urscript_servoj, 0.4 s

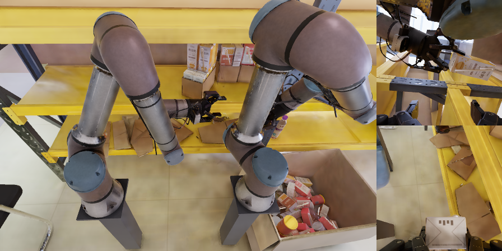R joints 22 -89 127 67 69 -151, 271 -359 32, 23 35 -91, 97 -18 18, 51. L joints 22 -60 138 -248 -98 -95, 305 -191 99, 25 -95 -18, -16 14 -98, 77. Camera -334 -3 660, 68 -4 -73, -4 -100 2
servoj([0.3872, -1.5497, 2.2130, 1.1713, 1.2024, -2.6417]) # right
rq_move(107) # right
servoj([0.3874, -1.0532, 2.4139, -4.3213, -1.7129, -1.6512]) # left
rq_move(32) # left

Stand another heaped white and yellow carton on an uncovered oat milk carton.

servoj([0.4018, -1.5595, 2.2121, 1.1837, 1.2032, -2.6350]) # right
rq_move(167) # right
servoj([0.5094, -0.7019, 2.1001, -4.4592, -2.1468, -2.4528]) # left
rq_move(34) # left
